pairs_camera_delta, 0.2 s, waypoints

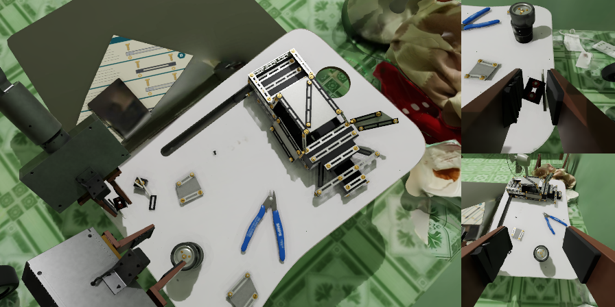R -96 134 499, 57 -31 76, 68 70 -22, 56. L -199 86 651, 47 70 54, -74 64 -19, 23. Camera 719, -1 -29 -96

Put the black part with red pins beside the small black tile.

R: position x=+0 y=+2 z=+2 rotation rx=+0.0 ry=-0.4 rz=+0.1 grip=-1 | L: position x=+0 y=+4 z=+9 rotation rx=-0.1 ry=+0.0 rz=+0.0 grip=-14
